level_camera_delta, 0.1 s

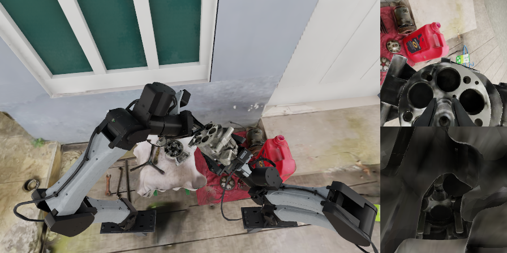R 75 579 324, -71 -53 45, 64 -24 73, 98. L 22 519 344, 74 59 31, 67 -70 -26, 13. Camera 900, 0 83 56, 100 1 0

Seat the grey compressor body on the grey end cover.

R494530503493500491501 L499471491504502492487
